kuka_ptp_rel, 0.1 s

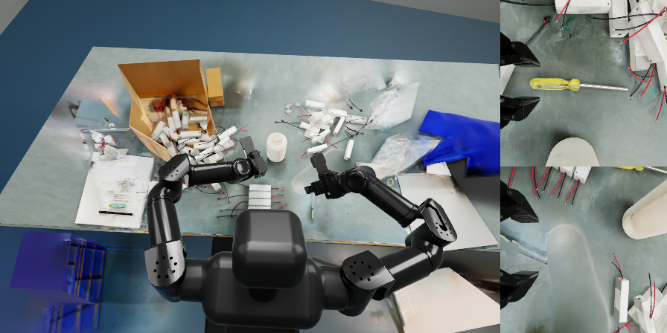R joints -56 -65 75 -114 -116 56 -46, 383 -239 111, 24 10 -97, 39 -92 0, 69. L joints -69 23 -103 -91 151 -11 72, 461 40 60, 19 8 -98, 41 -91 0, 43. Camera 37 37 1213, 36 1 -93, 5 -100 1

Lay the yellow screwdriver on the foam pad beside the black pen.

R: GRIP(69.6)
L: PTP_REL {A1 0.17, A2 -0.74, A3 -0.27, A4 2.50, A5 0.09, A6 1.52, A7 -1.19}
L: GRIP(44.2)
